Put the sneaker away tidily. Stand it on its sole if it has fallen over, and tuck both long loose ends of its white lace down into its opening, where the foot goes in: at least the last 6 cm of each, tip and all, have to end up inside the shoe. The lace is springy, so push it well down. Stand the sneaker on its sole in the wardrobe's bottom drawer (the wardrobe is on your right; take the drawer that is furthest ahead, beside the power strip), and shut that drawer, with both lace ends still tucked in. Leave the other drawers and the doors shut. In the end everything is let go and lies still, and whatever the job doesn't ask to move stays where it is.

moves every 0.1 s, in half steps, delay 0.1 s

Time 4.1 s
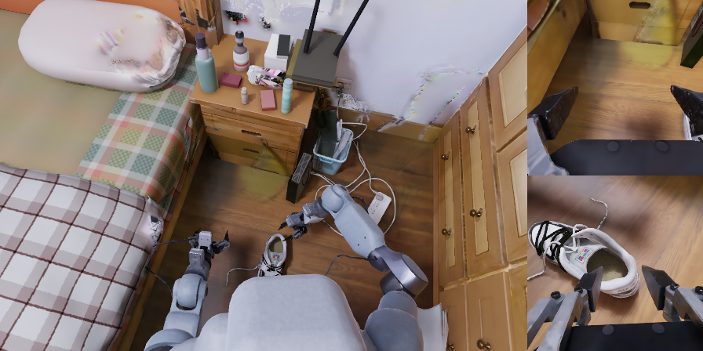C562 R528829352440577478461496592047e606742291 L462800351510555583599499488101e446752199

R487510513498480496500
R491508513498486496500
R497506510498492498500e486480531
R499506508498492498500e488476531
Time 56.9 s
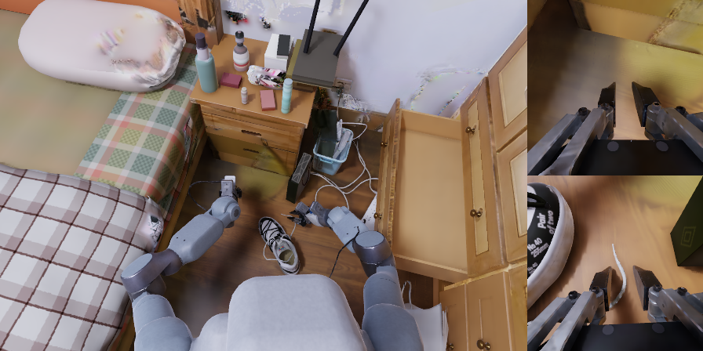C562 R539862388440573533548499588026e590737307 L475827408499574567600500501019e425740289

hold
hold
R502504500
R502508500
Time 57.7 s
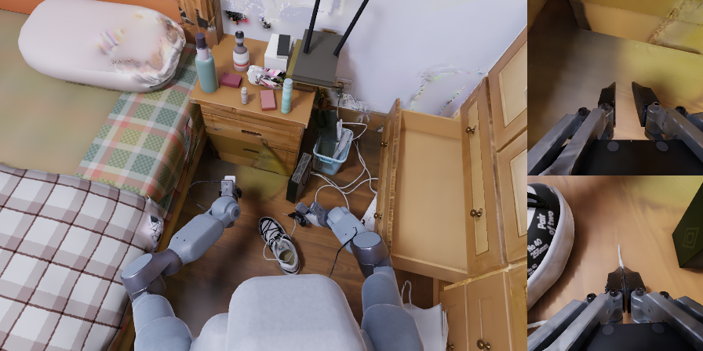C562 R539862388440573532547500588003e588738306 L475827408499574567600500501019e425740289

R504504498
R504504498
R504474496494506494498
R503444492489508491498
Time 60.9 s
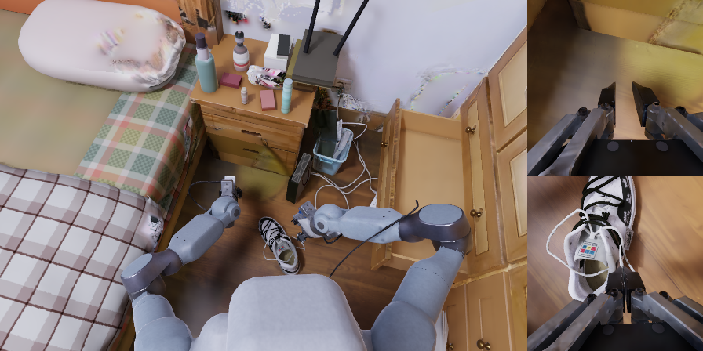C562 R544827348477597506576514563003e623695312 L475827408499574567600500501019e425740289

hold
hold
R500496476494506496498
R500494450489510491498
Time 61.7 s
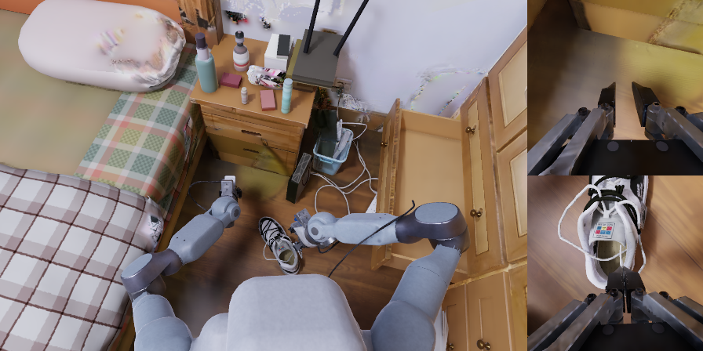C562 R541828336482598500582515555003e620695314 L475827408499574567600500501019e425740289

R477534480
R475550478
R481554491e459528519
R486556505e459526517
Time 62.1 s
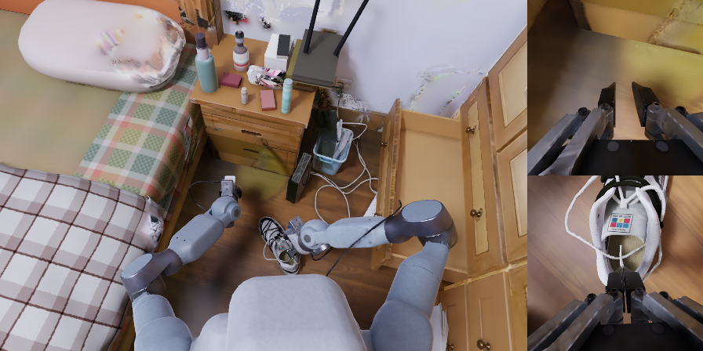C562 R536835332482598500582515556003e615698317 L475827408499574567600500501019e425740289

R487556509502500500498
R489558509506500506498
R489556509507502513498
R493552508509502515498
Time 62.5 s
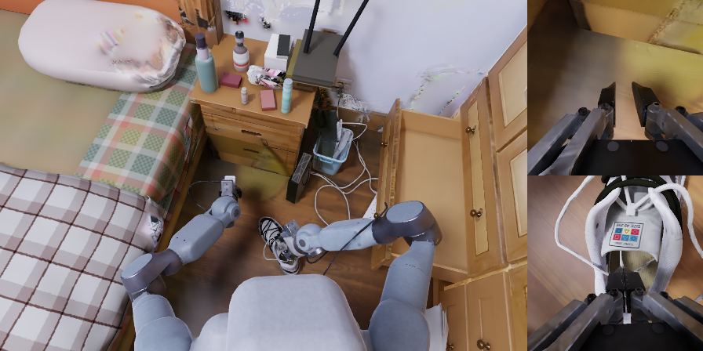C562 R532845334478597503581517556002e609705319 L475827408499574567600500501019e425740289

R493548508511502517498
R498534504507502513514
R506524502504502506511
R504512504504500502508
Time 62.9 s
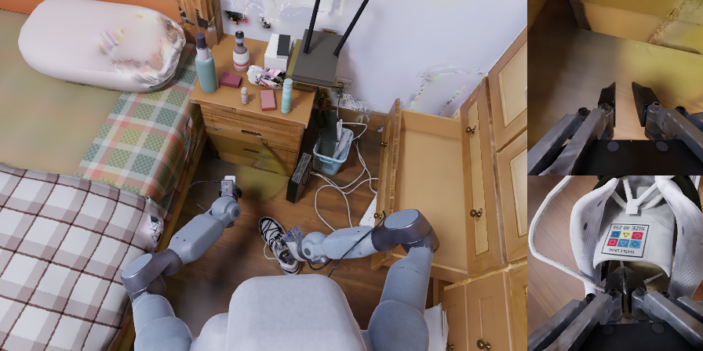C562 R530853335468594509580522557008e609711316 L475827408499574567600500501019e425740289

R504506500
R506492496
R508482495
R515460493
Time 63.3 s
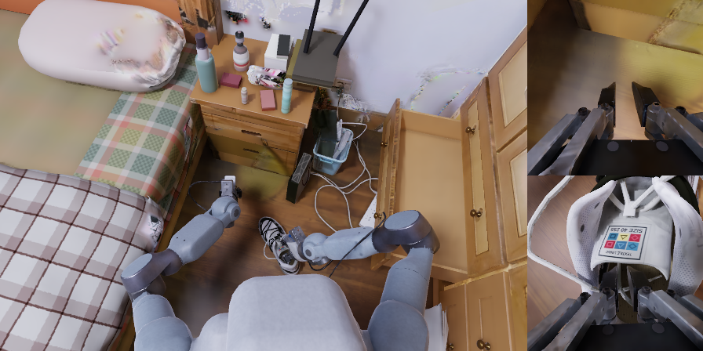C562 R530853336467594510579522557012e611710315 L475827408499574567600500501019e425740289

R517444491
R521426491e556458478
R521416489e562456472
R519418493
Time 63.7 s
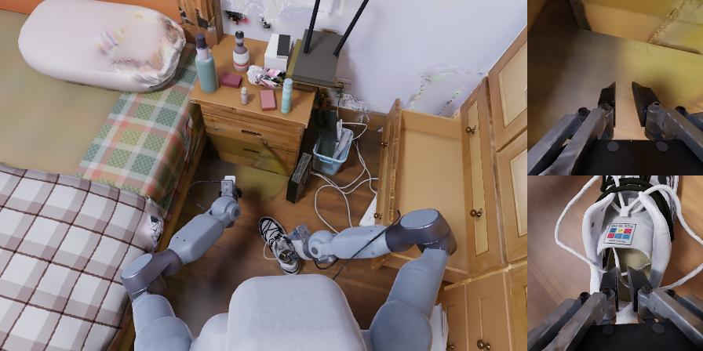C562 R535841334468594510580521557012e618703313 L475827408499574567600500501019e425740289

R512424495
R508458497
R500484498
hold
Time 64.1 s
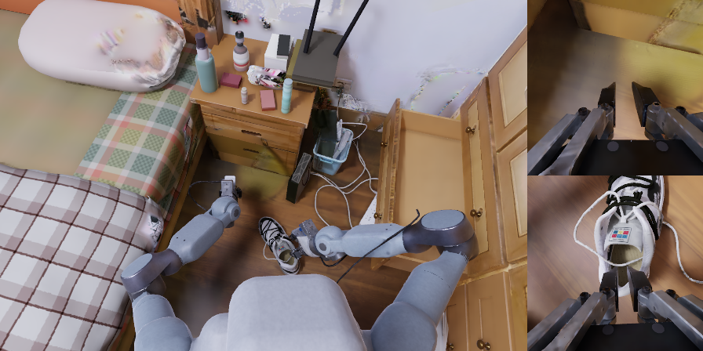C562 R537830334467594510579522557012e626696310 L475827408499574567600500501019e425740289

hold
hold
hold
hold
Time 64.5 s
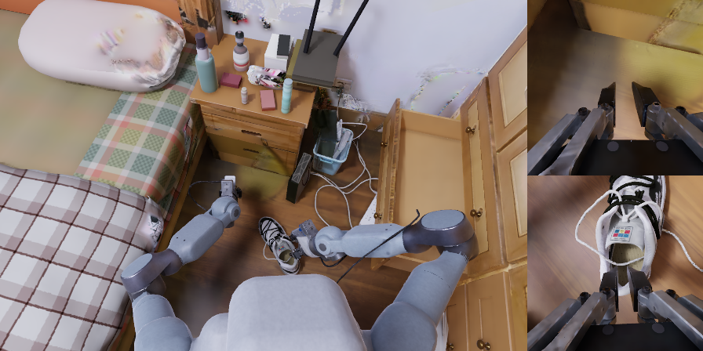C562 R537830334467594510579522557012e626696309 L475827408499574567600500501019e425740289

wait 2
R510500507502508500500
R517502513506518498500
R527502518510526499500
R527502514512528499500
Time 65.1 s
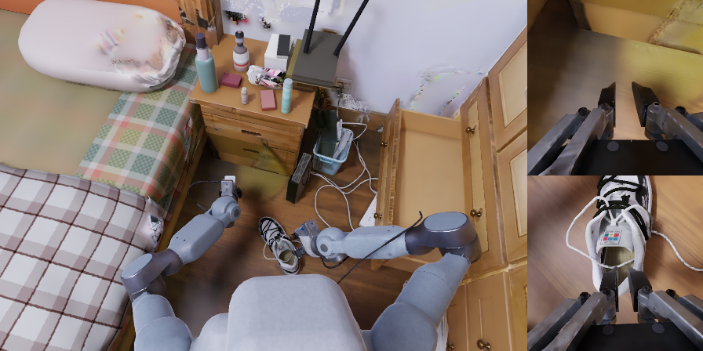C562 R540829336469594516584519550012e627697308 L475827408499574567600500501019e425740289

R531502516512532499500
R527502516512532499500
R531502518512532497500
R529502518512532499500e512528475
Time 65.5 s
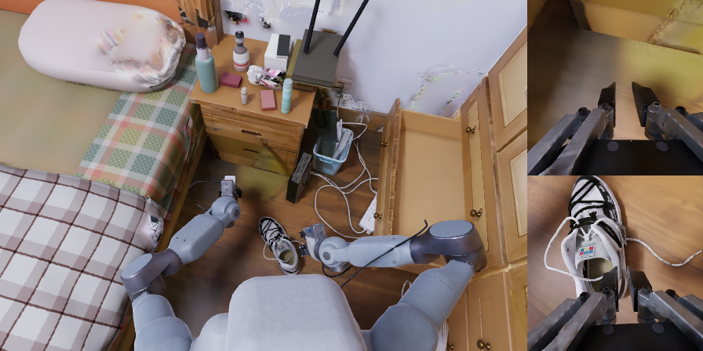C562 R547830341477592532594513531012e631700303 L475827408499574567600500501019e425740289

R529506518512532499500e508532476
R533510516512532497500
R531520514512530495500
R529530510512532495500
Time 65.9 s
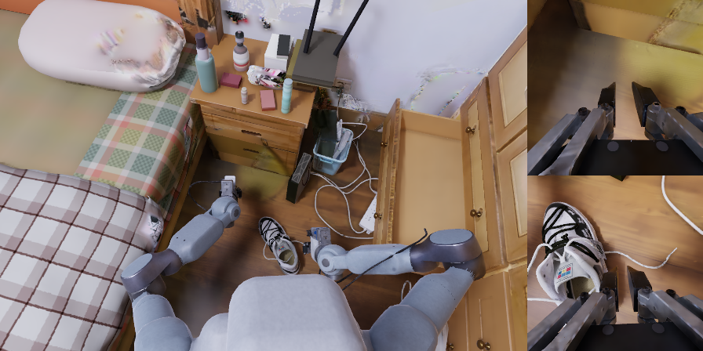C562 R554831346488589545599509509012e631705300 L475827408499574567600500501019e425740289

R533542508511532493507
R535546509511532493507
R537548509511532493508e471560490
R538548507511532491505e469564484
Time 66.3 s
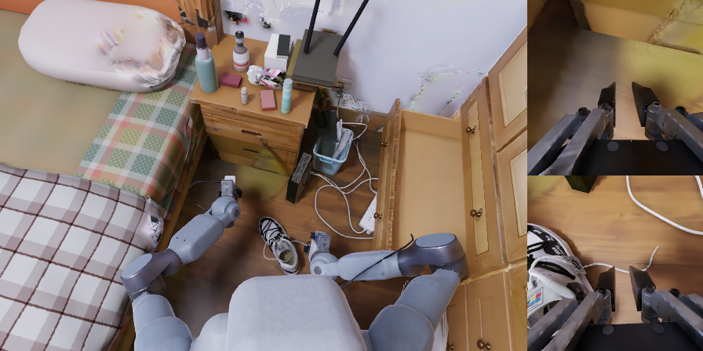C562 R561838348503585553599505486018e626715300 L475827408499574567600500501019e425740289

R537548509511532491505
R533546508511530493500
R526530508506520494500
R520526505506516494500e486540475
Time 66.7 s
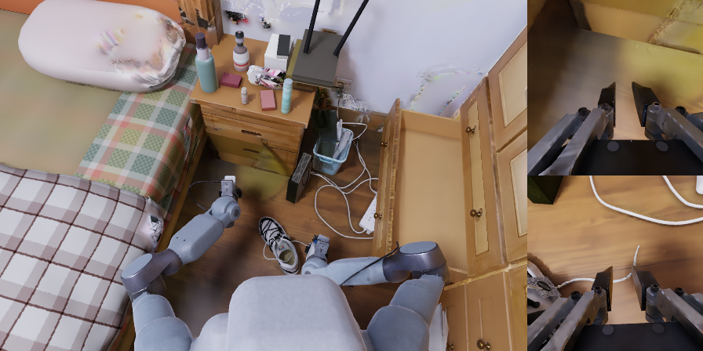C562 R568846350520580556594501466024e620726298 L475827408499574567600500501019e425740289

R520522507506518496500e486544467
R518528497504518496500
R516520503504514496500
R508512505504506498500
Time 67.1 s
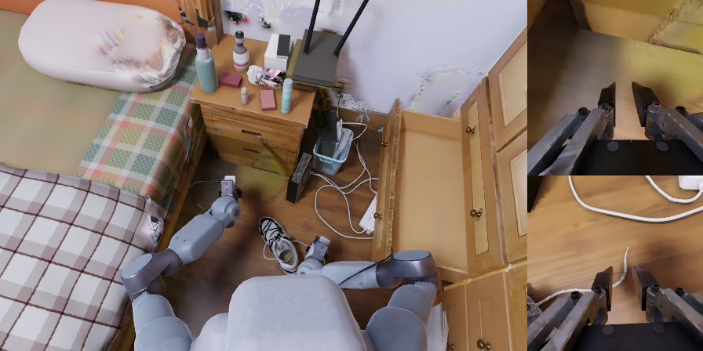C562 R572851351529577557589500455024e617733293 L475827408499574567600500501019e425740289

R510510503504506498500e498524472
R508512503502508498500e496530466
R510516497500510498500
R508512503504508498500
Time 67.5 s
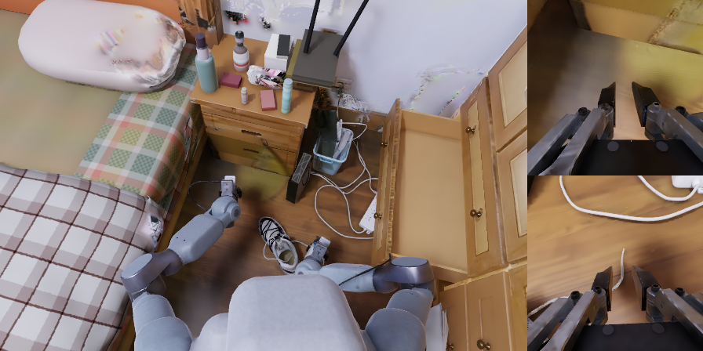C562 R574853352533576556587499450024e615737290 L475827408499574567600500501019e425740289

R508512503504508498500
R506508498e494520477
Re499514480
R502504496
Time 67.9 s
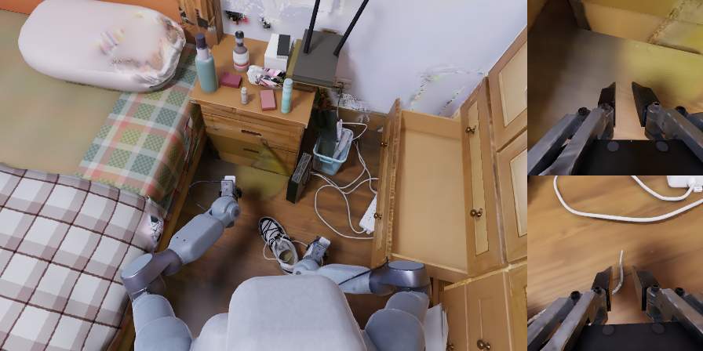C562 R574854352535574557585500447024e613740288 L475827408499574567600500501019e425740289

hold
hold
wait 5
R498506500
R498512500500502500500
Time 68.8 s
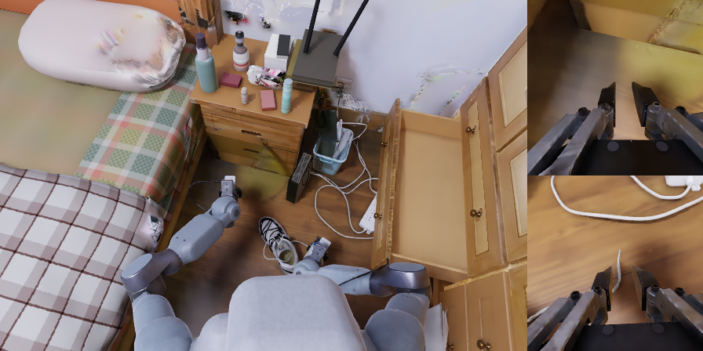C562 R575855352536574556585500447024e613741287 L475827408499574567600500501019e425740289

R498516500
R500514502500504500500e488524475
R502514502e488526469
R502518498500506500500
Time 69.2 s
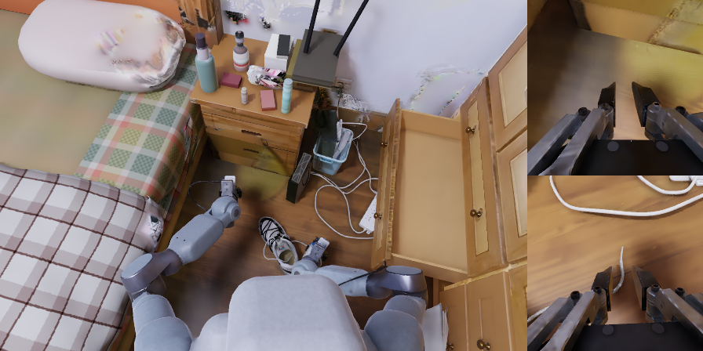C562 R574857352537574556584499446024e611743285 L475827408499574567600500501019e425740289

R500516500
R500514504502504500500
R502514502e485520479
R502514502e488520475
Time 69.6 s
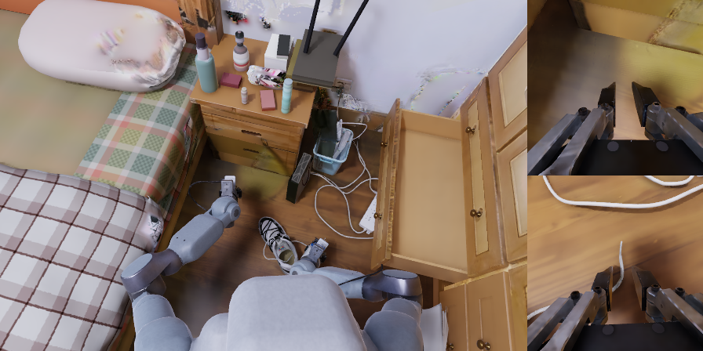C562 R574860353538574555583500444024e609746282 L475827408499574567600500501019e425740289

R502516496
R502508500
R500510500
R500500500
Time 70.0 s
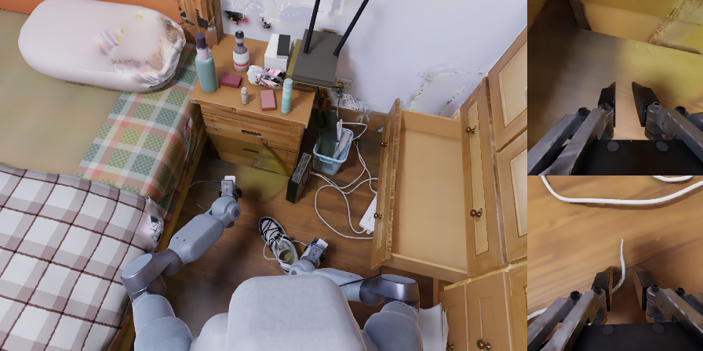C562 R574862353538574555582500443024e607748279 L475827408499574567600500501019e425740289

R500500500
hold
hold
R500504498
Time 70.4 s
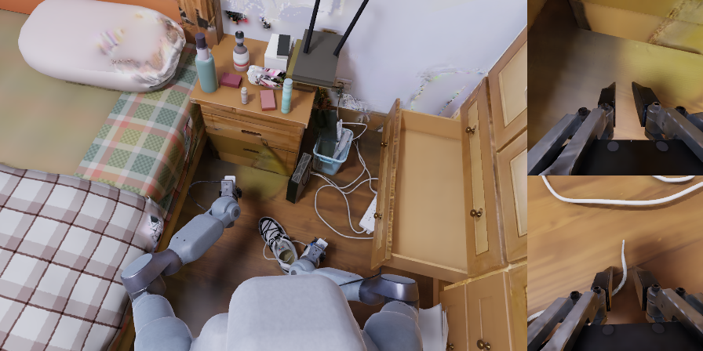C562 R574862353538574555582500443024e607749279 L475827408499574567600500501019e425740289

R500508498
R500506498500500500476
R500506498500500500475e497506490
R500502496500500500485e497506490
hold
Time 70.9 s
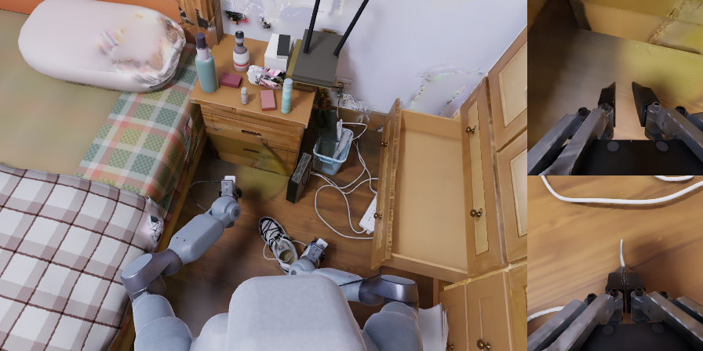C562 R574862353539574555582500443003e607749279 L475827408499574567600500501019e425740289

hold
hold
R498478498498490504498
R496458500496482506498
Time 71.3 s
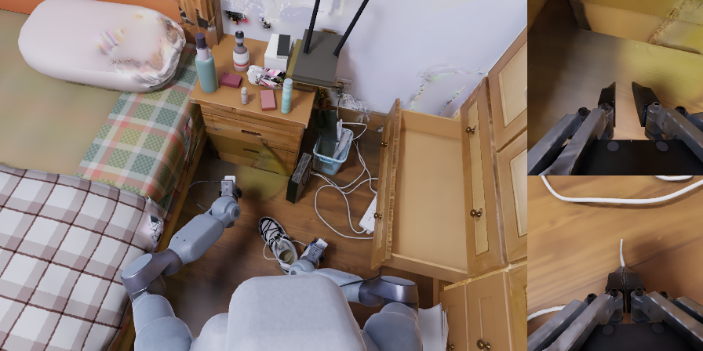C562 R574862353538574555583500444003e608748278 L475827408499574567600500501019e425740289

R492438505495476510498
R479428507495470514498e577450485
R480426503493468512498e576446481
R478430498493470512498
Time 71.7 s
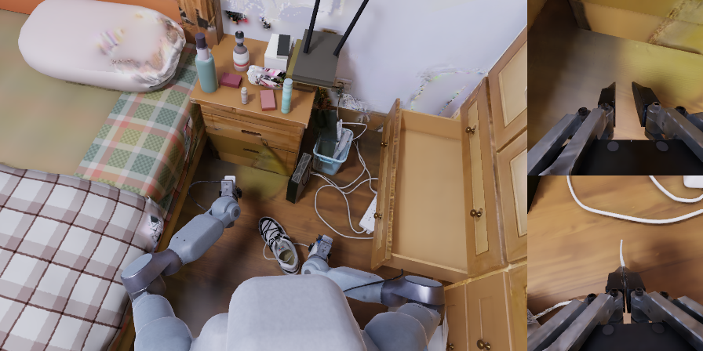C562 R573851353523579557591503460003e622739277 L475827408499574567600500501019e425740289

R466442494489470511498
R465450487487468507498
R459454483486468505498
R462460477486468505498
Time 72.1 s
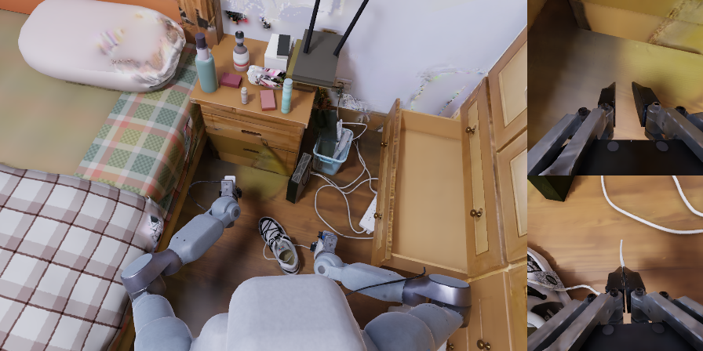C562 R568840350506585553598505481003e632729276 L475827408499574567600500501019e425740289

R459458481486468505498
R463460479484468503498
R474472492492480503498
R492488503
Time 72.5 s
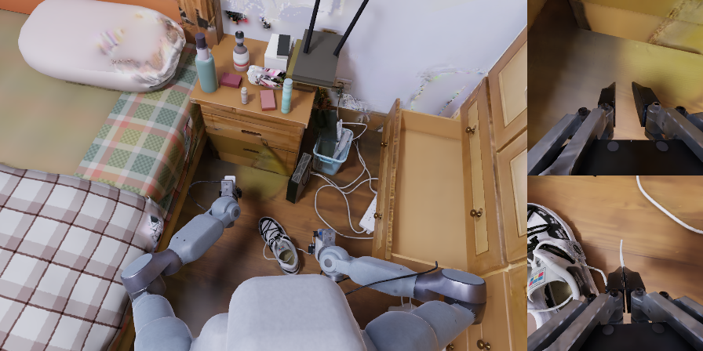C562 R561833345493590543600506502003e637722277 L475827408499574567600500501019e425740289

Re500506494
Re498506494
hold
hold
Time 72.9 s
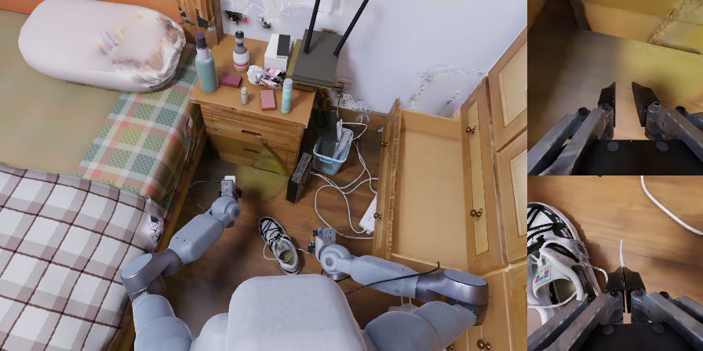C562 R561833345492590542600507503003e637722276 L475827408499574567600500501019e425740289

hold
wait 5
R490496493496492500498
R483492487490484501498
R475486484486476501498
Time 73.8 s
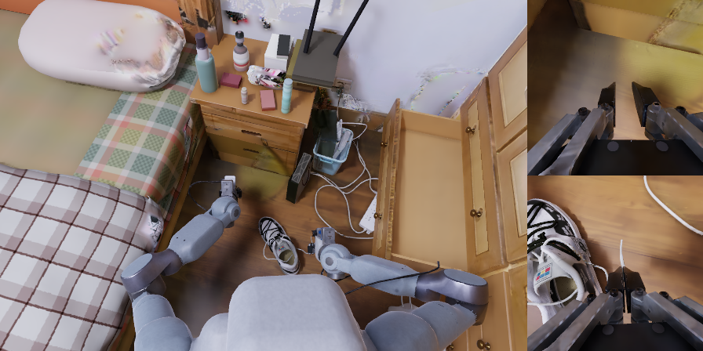C562 R559832344491591540599507507003e637721277 L475827408499574567600500501019e425740289

R475484482484470501498
R471482482482468503498
R473482482482468501498
R471488482482468499498
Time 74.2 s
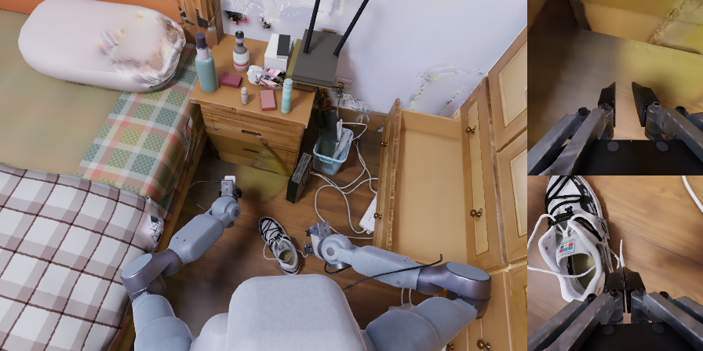C562 R553829340482595525596511527003e637718281 L475827408499574567600500501019e425740289

R464492477482468499498
R454502473484470497498e470488562
R448510468484470495498e458480581
R454522471488474493498
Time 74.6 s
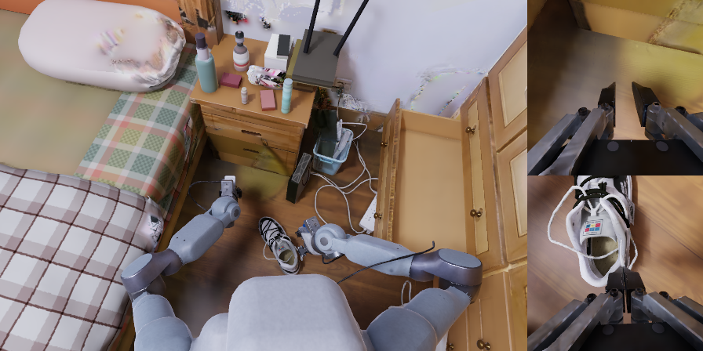C562 R544829334479597508587514547003e633717290 L475827408499574567600500501019e425740289

R467532482492482493498
R479544488494490496498e459500545
R486548499e463500537
R496550506
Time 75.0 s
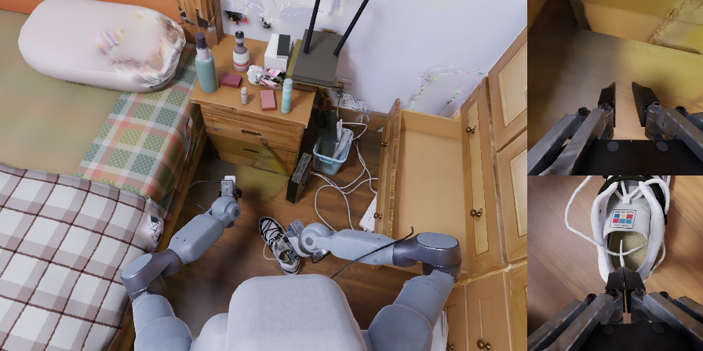C562 R536836330481598501582515556003e624717301 L475827408499574567600500501019e425740289

R496552506502500500498
R491550509504502504498
R491546507503502508498e480496521
R498530506504500506498e484482527
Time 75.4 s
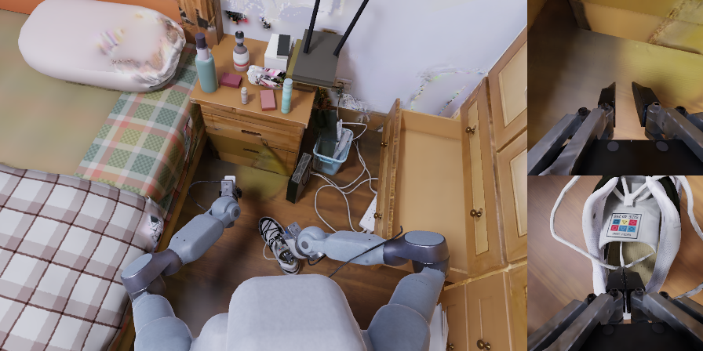C562 R533845332478598503582516555002e620719303 L475827408499574567600500501019e425740289

R505522510506500504498
R497520512506500506498
R496522506504500506498
R498520504504500506498
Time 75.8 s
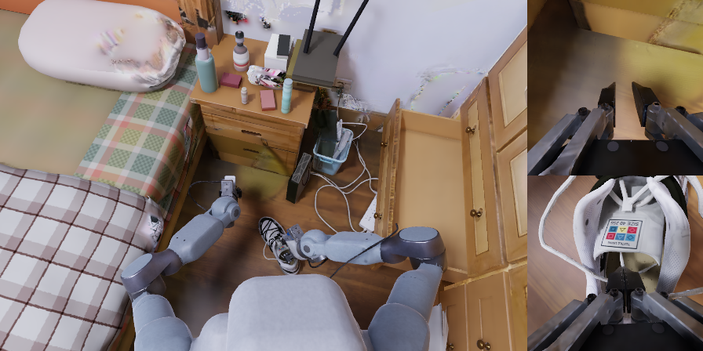C562 R532850334473596507581518556003e618718306 L475827408499574567600500501019e425740289

R502514500e495494510
R502512500502502504498e493492512
R498510506504500504498
R500514506504500504498
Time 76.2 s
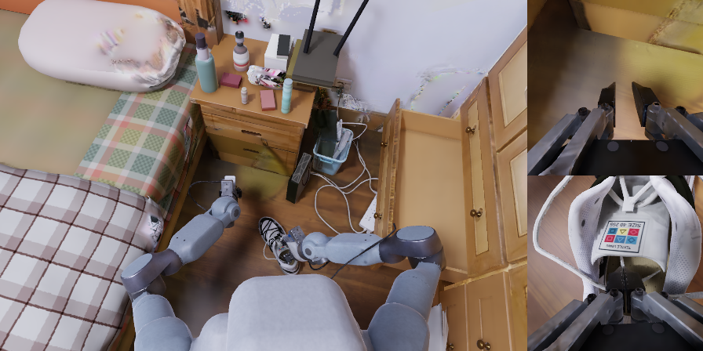C562 R531852335469595509580521556003e617718306 L475827408499574567600500501019e425740289

R498514504504500504498
R502510500
R502506498
R502504496
